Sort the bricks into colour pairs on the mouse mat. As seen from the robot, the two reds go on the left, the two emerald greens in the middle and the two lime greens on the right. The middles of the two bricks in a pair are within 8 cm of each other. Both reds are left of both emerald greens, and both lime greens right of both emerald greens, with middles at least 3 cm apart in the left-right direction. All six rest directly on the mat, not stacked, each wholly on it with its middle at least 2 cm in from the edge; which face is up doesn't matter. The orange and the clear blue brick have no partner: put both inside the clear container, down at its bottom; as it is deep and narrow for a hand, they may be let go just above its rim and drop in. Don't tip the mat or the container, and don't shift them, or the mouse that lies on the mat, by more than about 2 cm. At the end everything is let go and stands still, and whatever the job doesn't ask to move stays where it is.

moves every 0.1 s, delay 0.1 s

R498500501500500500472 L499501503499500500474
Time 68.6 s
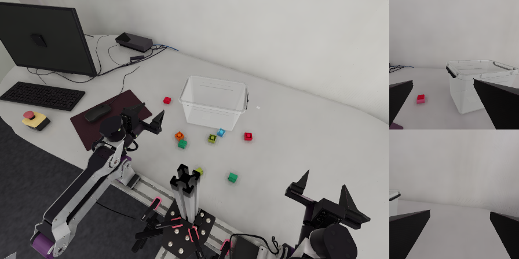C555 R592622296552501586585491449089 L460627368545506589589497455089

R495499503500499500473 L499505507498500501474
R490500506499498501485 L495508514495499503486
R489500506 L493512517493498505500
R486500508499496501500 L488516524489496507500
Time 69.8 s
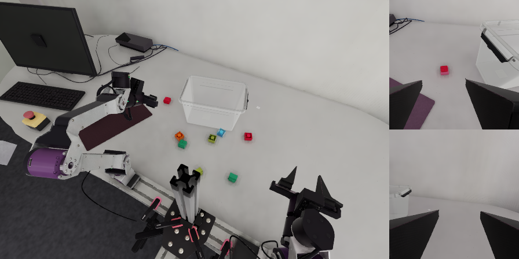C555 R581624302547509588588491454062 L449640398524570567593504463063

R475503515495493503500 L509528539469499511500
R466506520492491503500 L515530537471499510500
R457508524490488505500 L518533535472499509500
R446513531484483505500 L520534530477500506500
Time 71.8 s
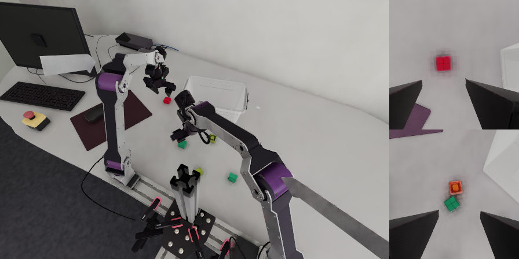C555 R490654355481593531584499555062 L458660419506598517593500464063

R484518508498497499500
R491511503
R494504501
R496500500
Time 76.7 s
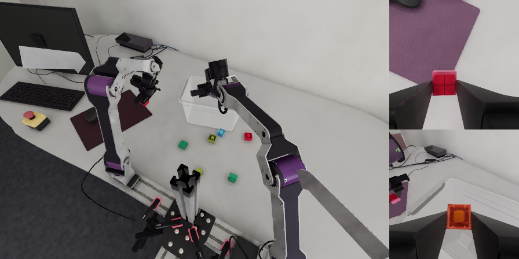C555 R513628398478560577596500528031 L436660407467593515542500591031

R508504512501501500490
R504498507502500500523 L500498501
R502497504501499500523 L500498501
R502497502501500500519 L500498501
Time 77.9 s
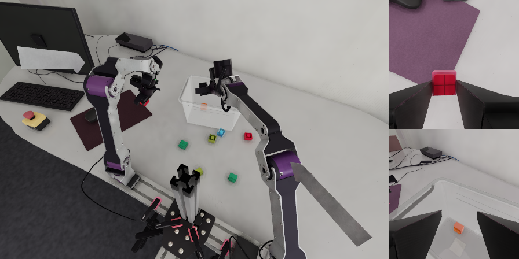C555 R515628401478559578596500527053 L436660407467593516542500591031

R511493468497504501500 L470504522496508496490
R515487454496506501500 L457506530492513494490
R519488439494510501500 L445509537493515492490
R519490431493513501500 L441513540493519491490
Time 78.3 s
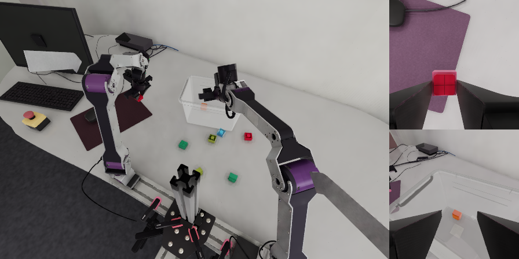C555 R521627386485563576598503517053 L423661418477596516561502579031

R516505428491514500500 L446525535495516492490
R514516430490515500500 L453535531497512493490
R508538445490515500500 L472537518497507496490
R504556459491515499500 L487534508497502498490
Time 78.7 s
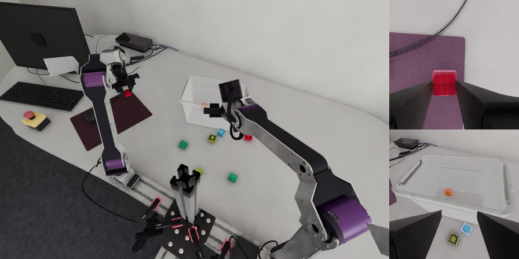C555 R528631361501571571600506493053 L405670430487598514575500566031

R500570482491513497500 L497523502
R498574499491511497500 L500515502
R499566512493509498500 L500509501500501499515
R501556516495506497500 L500507500500501499515
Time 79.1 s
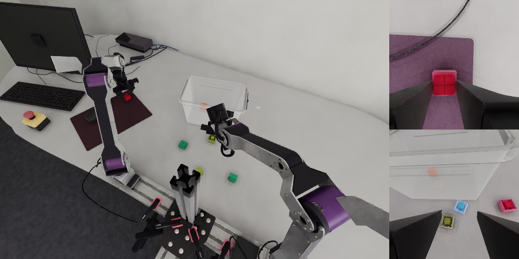C555 R528652358513576563597503477053 L404675431488598513576500566032

R501536515497504498500 L500505499500501499512
R503523512498503499500 L500504498
R503508508 L500504498
R502502504 L500503499
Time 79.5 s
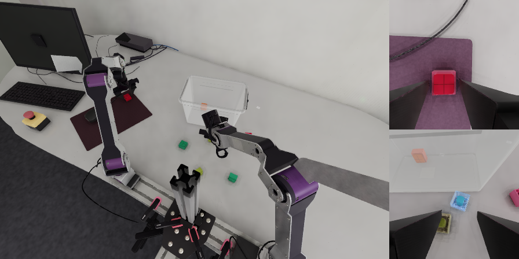C555 R528666363517579559596499473053 L404676431488598514576499565044

L500503499
L500502499
hold
hold
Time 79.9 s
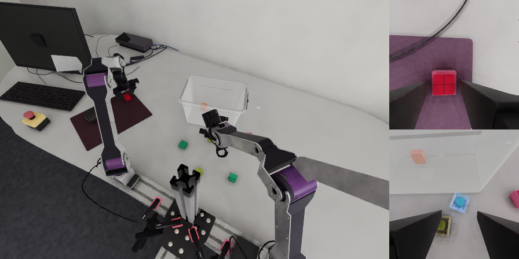C555 R528666363517579559596499472053 L404676431489598514576499565044

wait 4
R505497491500500500506 L501489498
R511493482500501500506 L502478497
R525487466499503500500 L508471484501502501500
R535480455499505501500 L514469472503505502500
R545476447498507501500 L524473455503508502510
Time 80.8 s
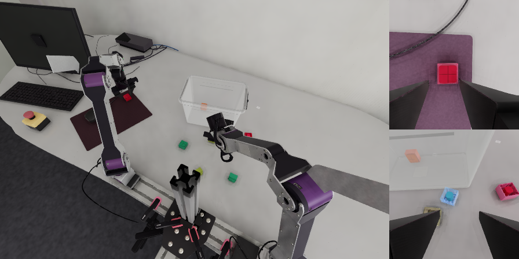C555 R534663355519579558595499470058 L405671426489599513577500564044

R548475444497508500500 L531477446503510503510
R550475444498509501500 L538481440503513503505
R550475445498509501500 L541482440505515504500
R550476445499510502500 L546485441506517504500
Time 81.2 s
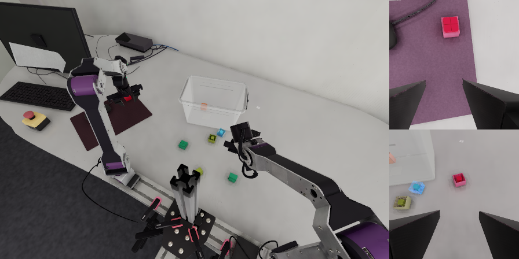C555 R553654335526581553591498458058 L417665406488598517585501552054

R550476445499510502500 L549487442506518503500
R550476446500510501500 L553489446507519503500
R550475447501511501500 L555490449508520502500
R548477449501510501500 L557491454508521501500
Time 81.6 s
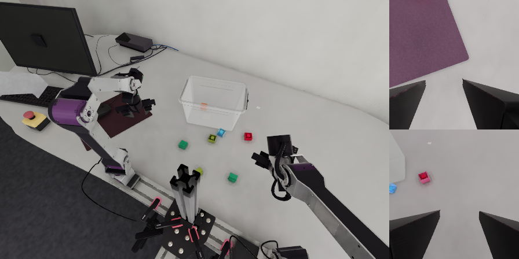C555 R573645315531583547584498447058 L436661384489596526595502531054

R547478452501509501500 L558493458508520501500
R541481458502507501500 L559495463507520500500
R535484464502507501500 L559496466506520500500
R527487471501505500500 L562498468506520500500
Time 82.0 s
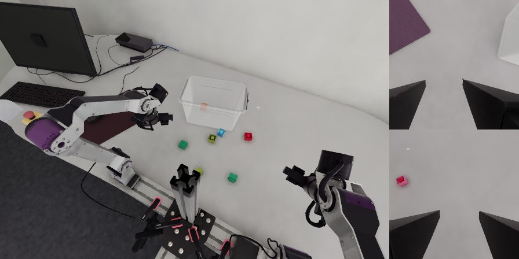C555 R590638298534583544580499440058 L458659369496593537600501507054

R522490477501504500500 L566500469506520499500
R514493485 L571502473506520499500
R509496489 L574503478505519499500
R503498495 L575506483504516499500
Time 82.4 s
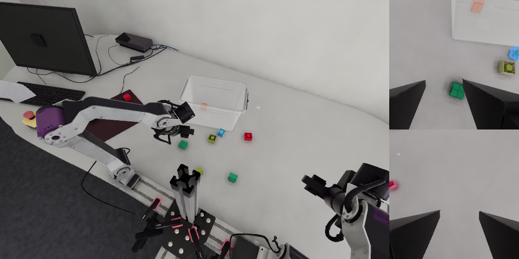C555 R598634290536582544577500436058 L487660358509589544598500480054

R500500498 L575509488504513499500
R498501500 L565512494503510499500
R498501499 L556514499502508499500
R498501499 L536514503501504500500
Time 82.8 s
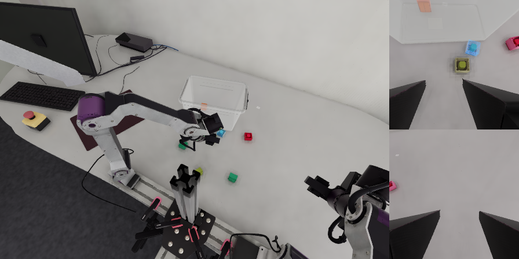C555 R599634289537582543576500436058 L509662356517587546594499467054

R498501500 L522513504501502500500
L510508502
L505502501
L503499500
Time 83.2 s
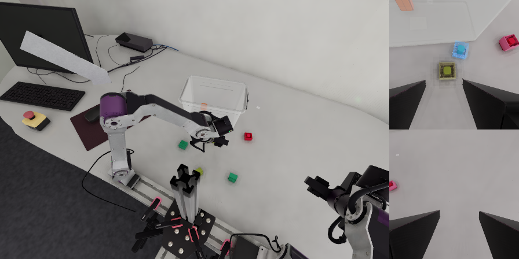C555 R599634289536583543577500436058 L517667357518587546594499465054

L503498500
L502498500
L502498500
L502499500
L502499499
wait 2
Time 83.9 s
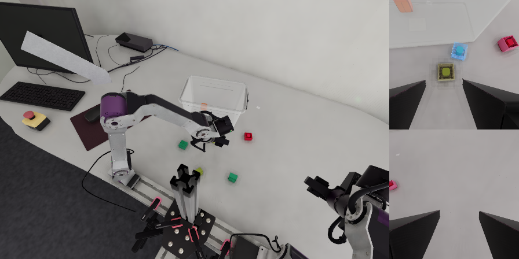C555 R598634289536583543577500436059 L517666357518587546594499465054

hold
hold
L502508505
L505515509500498500500
L505523513499497501500
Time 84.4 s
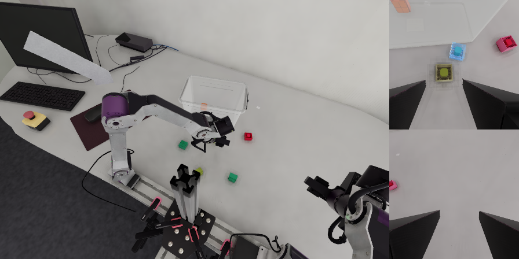C555 R598634289536583543577500436059 L519668358519586547593499464054

L504526516499496501500
L502521513
L500515508
L500508505499500500460
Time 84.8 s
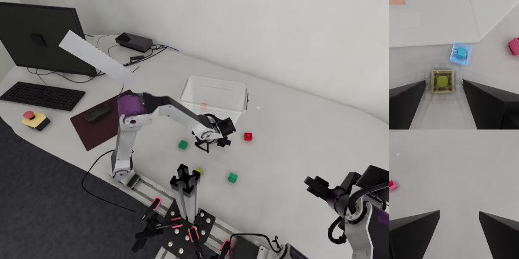C555 R598634289536583543577500436059 L520675362517587547595499467054

L500505504500500500460
L499503503500499500461
L498502502499500500470
L498502502499500501470
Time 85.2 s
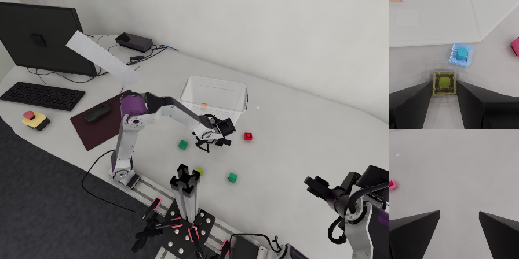C555 R598634289536583543577500436059 L521676362517586547594499467031

L498502502499499500470
L498502502
L498502501
hold
